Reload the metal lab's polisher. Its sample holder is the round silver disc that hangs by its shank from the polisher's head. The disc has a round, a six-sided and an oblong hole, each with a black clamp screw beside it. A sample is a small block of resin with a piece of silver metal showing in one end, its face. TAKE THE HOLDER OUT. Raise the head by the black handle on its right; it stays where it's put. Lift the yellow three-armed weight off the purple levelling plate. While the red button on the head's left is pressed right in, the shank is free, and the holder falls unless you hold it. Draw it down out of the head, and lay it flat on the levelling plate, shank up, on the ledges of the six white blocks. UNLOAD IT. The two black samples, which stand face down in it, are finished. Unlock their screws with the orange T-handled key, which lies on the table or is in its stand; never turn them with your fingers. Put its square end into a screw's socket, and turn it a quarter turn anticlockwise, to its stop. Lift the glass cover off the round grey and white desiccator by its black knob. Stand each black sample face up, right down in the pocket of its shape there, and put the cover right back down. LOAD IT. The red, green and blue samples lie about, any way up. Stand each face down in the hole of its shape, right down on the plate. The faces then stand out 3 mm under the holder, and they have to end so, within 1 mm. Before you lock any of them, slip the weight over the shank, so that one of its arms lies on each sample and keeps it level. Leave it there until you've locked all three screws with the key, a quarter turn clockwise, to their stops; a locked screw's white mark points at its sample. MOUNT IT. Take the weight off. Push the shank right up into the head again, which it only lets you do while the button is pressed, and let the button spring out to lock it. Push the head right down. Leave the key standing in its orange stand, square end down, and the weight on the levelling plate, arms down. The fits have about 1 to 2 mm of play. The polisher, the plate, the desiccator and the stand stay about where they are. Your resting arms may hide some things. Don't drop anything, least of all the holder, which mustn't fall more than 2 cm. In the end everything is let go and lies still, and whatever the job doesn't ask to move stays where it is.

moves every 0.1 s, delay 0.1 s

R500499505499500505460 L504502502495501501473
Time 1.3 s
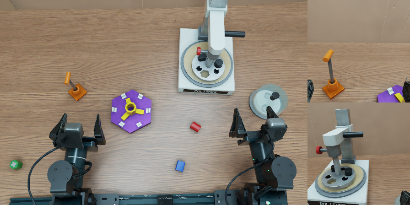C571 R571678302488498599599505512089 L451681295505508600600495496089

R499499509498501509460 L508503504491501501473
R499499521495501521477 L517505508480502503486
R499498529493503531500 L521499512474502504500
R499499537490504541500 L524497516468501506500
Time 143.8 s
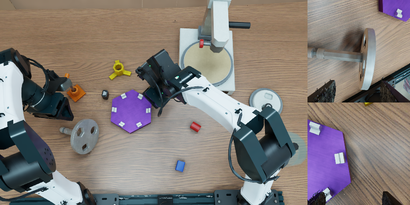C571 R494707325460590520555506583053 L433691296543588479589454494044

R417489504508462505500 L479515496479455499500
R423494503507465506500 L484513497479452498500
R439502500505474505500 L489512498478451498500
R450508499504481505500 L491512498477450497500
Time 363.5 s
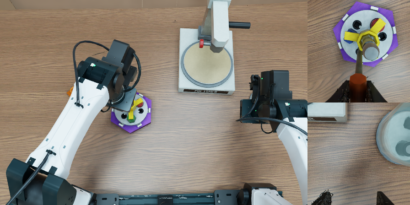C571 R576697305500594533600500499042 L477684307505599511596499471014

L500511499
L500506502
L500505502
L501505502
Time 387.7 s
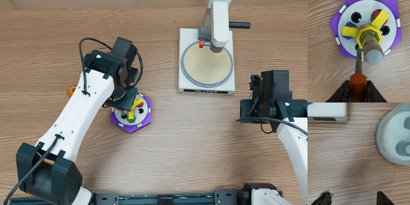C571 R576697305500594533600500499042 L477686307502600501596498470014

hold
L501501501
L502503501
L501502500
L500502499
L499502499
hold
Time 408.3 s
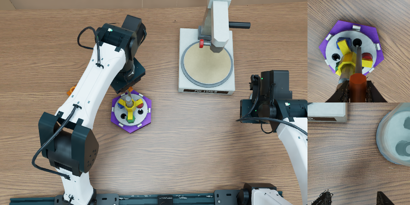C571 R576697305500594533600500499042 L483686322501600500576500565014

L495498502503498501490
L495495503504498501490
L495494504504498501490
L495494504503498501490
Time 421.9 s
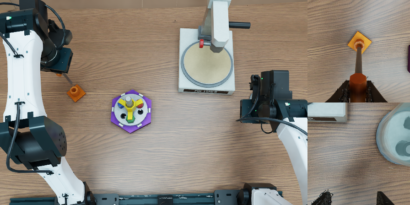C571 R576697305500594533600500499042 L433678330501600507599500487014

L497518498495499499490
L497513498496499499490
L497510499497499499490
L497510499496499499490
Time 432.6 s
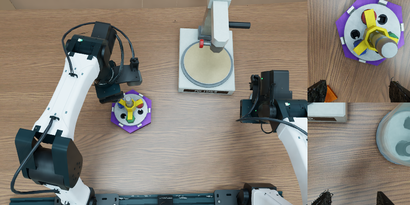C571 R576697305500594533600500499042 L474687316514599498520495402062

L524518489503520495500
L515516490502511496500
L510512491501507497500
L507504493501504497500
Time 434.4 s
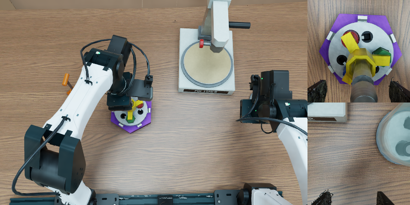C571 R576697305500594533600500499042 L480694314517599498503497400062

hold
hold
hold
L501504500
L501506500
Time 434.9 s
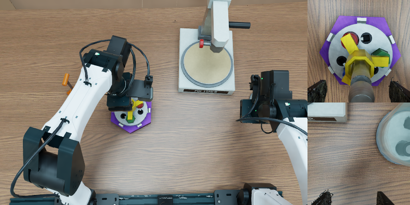C571 R576697305500594533600500499042 L480695313518598498503497400062

L503512499
L504518498
L505521497
L504521497
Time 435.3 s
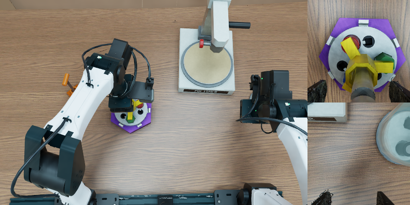C571 R576697305500594533600500499042 L481699314518598499502499400062

L503519498
L502518497497499501500
L501515497497498501500
L501514498497498501500
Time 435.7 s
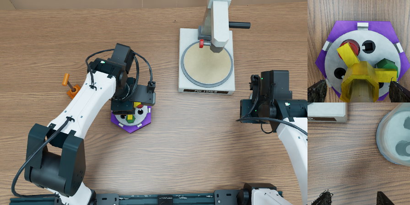C571 R576697305500594533600500499042 L482702313519598501500500400062

L500512498496498501500
L500510498496498501500
L499510498496498501500
L499510498496498501500
L499510498496498501500
L499510498496498501500
L500510498496498501500
L500509498497498501500
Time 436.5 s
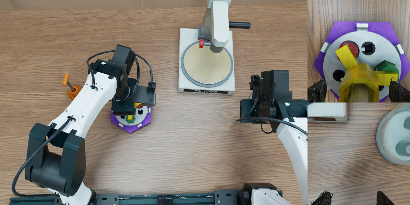C571 R576697305500594533600500499042 L482704313519598500501500400062

L499506499
L500504499
L500504500
L500504500
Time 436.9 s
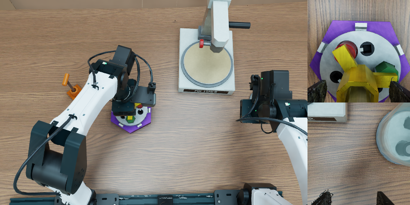C571 R576697305500594533600500499042 L482704313519598499502499400062

L500504500
L500504500
L500504500
L500504499
L500503499
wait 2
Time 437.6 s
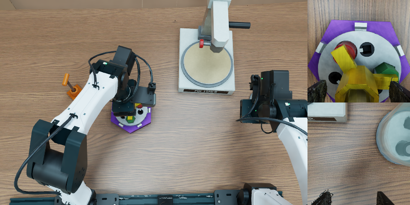C571 R576697305500594533600500499042 L482705313518598498503498400062

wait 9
R492501501503496502500 L499500500500500501460
R484501501505492504500 L499500500500500501460
R465503501511484509500 L499500501500500501460
R446504500516475513500 L499500500500500500465
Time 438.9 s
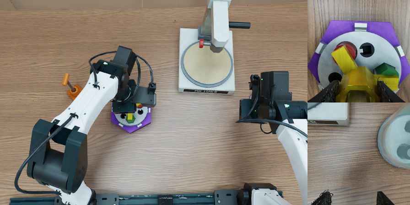C571 R573697307496592539600502504042 L482705313518598498503498400036

R430505498520467517500 L499500500500500500465
R422507496521463519500 L499500500500500501465
R418508494521461520500
R417509491520460520500
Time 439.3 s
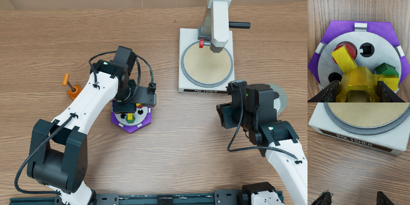C571 R550698310464573558591513540042 L482705313518598498503498400036

R418510488519459519500 L501486505503500499490
R419513485518458518500 L503471509507500497490
R420517482517458517500 L504462510507500497490
R421518480517458516500 L504453511508500497490
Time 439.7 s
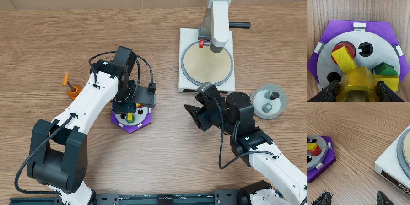C571 R523697313427542554563510577042 L482704312518598497503496400036

R426520481515462513500 L504447511509500496490
R431521482512466511500 L504444509509500496490
R441515489508475507500 L503442508510500496490
R448507497507483506500 L503441509511500496490
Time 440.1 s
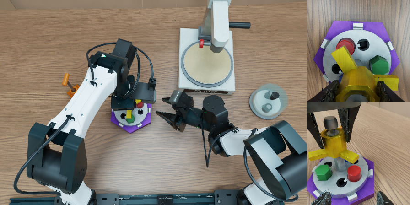C571 R501704310408523531532503595042 L482695313517598496503495400036

R463502499505490504500 L503443508510500496490
R474503501502495502500 L503446507510500496490
R486501501 L500449506510499496490
R492499501 L497452505509498496490
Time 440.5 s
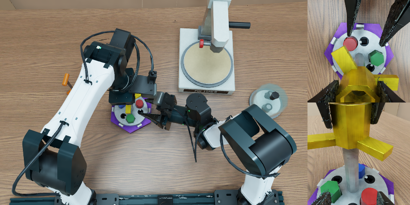C571 R491705310405519524524499597042 L482685313518598497503496400036

R495499501 L485455505509494497490
R496500501 L474458505509491497490
R496500501 L457467504508484497490
R496500501 L446473504508480498490
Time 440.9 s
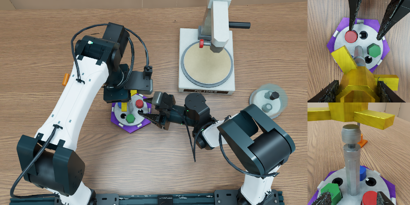C571 R491704310405519524524499597042 L476680313518598498510496401036

R496500501 L438487499507478498490
R496500501 L435502493505478499490
R497500501 L437512492504481500490
R498500500 L441515492504484500490
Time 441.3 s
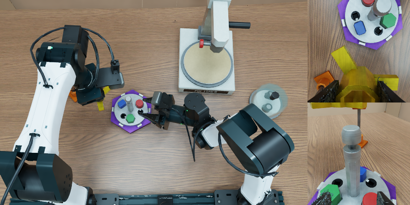C571 R490704310405519523523499597042 L455684312518598503536497407036

L456514492503490500490
L468511491502496500490
L483500495503500500490
L491493499504501500490
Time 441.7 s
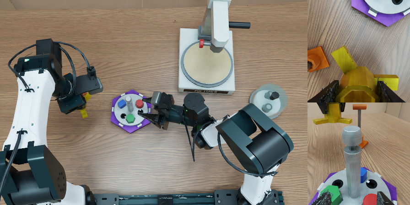C571 R490704310404519523523499597042 L443692309518598502546493411036

L496489502505501501490
L496489502505501500490
L496489502505501500490
L496489502505501501490
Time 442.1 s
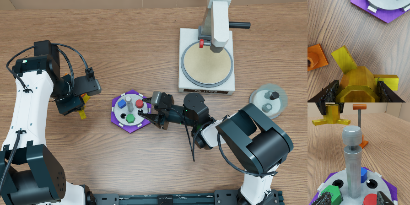C571 R490704310404519523523499597042 L443692309518598502545493411036

L497489502505501500490
L496489502505501500490
L496489502505501500490
L497489502505500500490
L497489502505500500490
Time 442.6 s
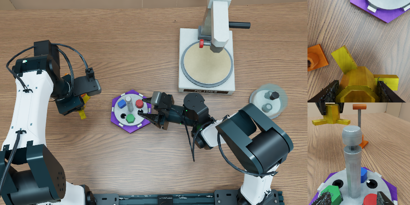C571 R490704310404519523523499597042 L443692309518598502545494411036

L496489502505500500490
L497489502505500500490
L497489502505500500490
L497489502505500500490
L497489501505500500490
L497489502505500500490
L497490501505500500490
L497490501504500500490
L497489501504500500490
L498489501504500500490
L498489501504500500490
L498489501504501500490
L498489501504501500490
L498489501504500500490
R497501501 L498489501504500500490
R494501502 L498489501504500500490
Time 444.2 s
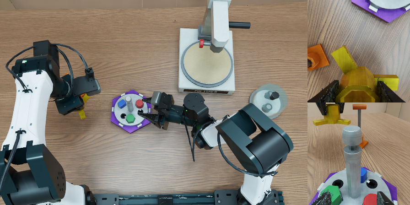C571 R490705310404519523523499597042 L443692309518598502545494411036

R487502503 L498489501504500500490
R482502504500499501500 L498489501504500500490
R480504505 L498489501504500500490
R481504506 L498489501504500500490
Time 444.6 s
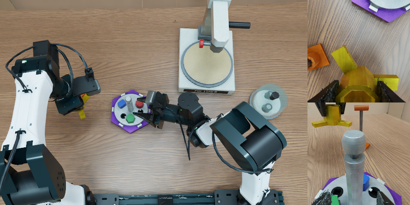C571 R484705311404518521522499598042 L442692309518598503545495411036

R485503505 L499491501504501500490
R488502504 L500494502
R493503503 L501497501
R496504503 L501497501
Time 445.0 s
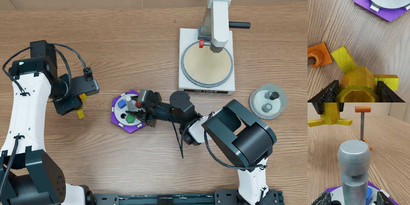C571 R479705312404517521521498598042 L442690309517598505544497410036

R499504502 L501497501
R500504501 L501497501
R500503500 L501497501
R500503500 L501497501
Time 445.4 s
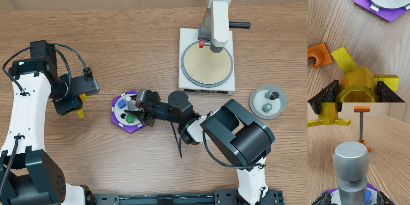C571 R479706313404517522522498598042 L442690309517598505544497410036

R500503500 L501497501
R501503500 L500498501
R501502500 L500498501
R501502500
R500502500
R501502500
R501502500
R501502500
R501502500
R500502500
R501502500
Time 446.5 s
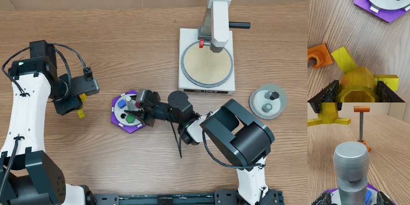C571 R479706313404517522522499598042 L442690309518598506544497410036

hold
hold
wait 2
R500501500499500500460
R500500500500500500460
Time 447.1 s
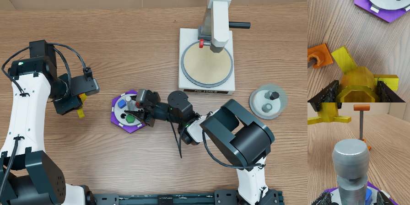C571 R479706313404518522522499598018 L442689310518598506544498410036

R500500501500500500482
R500500500500500500483
R500500500500500500483
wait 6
R498476502504499504490
R495452503509498508490
R495441503509498507490
R496431503509499508490
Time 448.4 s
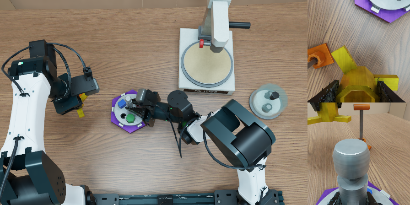C571 R479706313404520522522501597018 L442689310518598506544498410036

R496421502511499509490
R496418503512499510490
R498446503507500506490
R499474503503500502490
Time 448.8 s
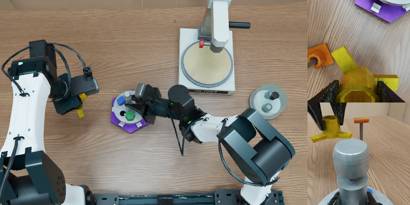C571 R479694313404519522523501597018 L442689310518598506544498410036

R499484502
R498479502504500503490
R497474503507499505490
R497473503507499506490
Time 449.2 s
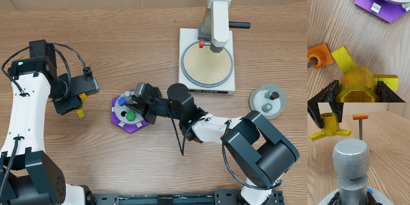C571 R480698312406524522524504597018 L442689310518598506544498410036

R496472503507499506490
R496472503507499506490
R496472502507499506490
R496472502507499506490
R496472502507499506490
R496472502507498506490
R496472502507498506490
R496472502507498506490
R496472502507498506490
R496472502507498506490
R496473501507498506490
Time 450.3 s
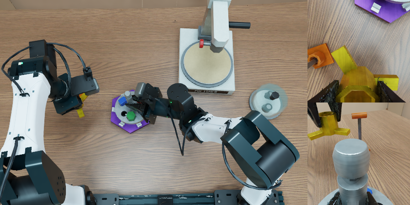C571 R480697313406524523524503597018 L442689310518598506544498410036

R497475501506498505490
R498479500505499504490
R498483500504499503490
R499485500503499503490
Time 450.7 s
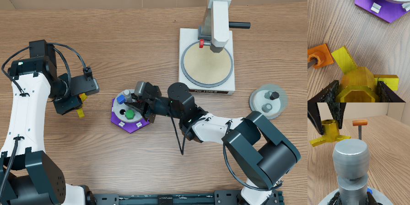C571 R479695313405521523523502597018 L442689310518598506544498410036

R499485501504499503490
R499485500503499503490
R499485500503499503490
R499485500503499503490
R499485501503499503490
R499485500504499503490
R498487500503500502490
R499489500503500502490
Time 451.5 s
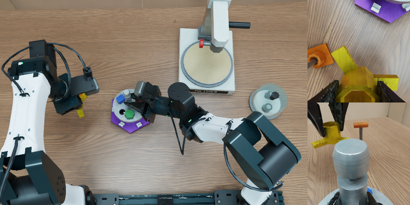C571 R479693313405520522523501597018 L442689310518598506544498410036

R499490501
R499491501
R500491502
R499491501
R499491501
R499491502
R500487501502500502490
R501483501503500502490
R512477504503504502490
R523474507503507502490
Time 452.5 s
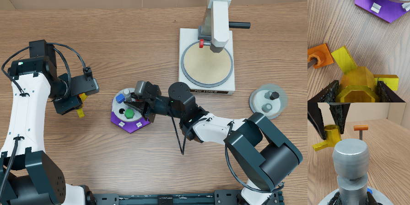C571 R479691313404519522523500597018 L442689310518598506544498410036

R544479512502513502490
R564491516500518500490
R577506519497522498490
R581510519496523498490
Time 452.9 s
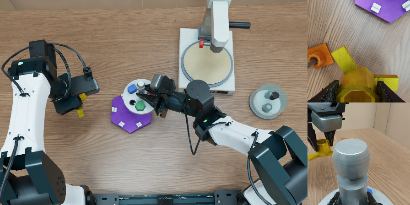C571 R495682318408514537536497593018 L442689310518598506544498410036

R582510518496523498490
R582510517496523498490
R581510517496523498490
R579510516496522498490
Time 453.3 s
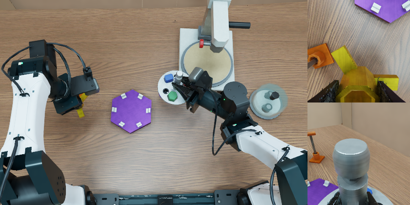C571 R523681326422515561561497579018 L442689310518598506544498410036

R577510518497523498490
R575509520497523498490
R568509528497527499490
R562507537497530499490
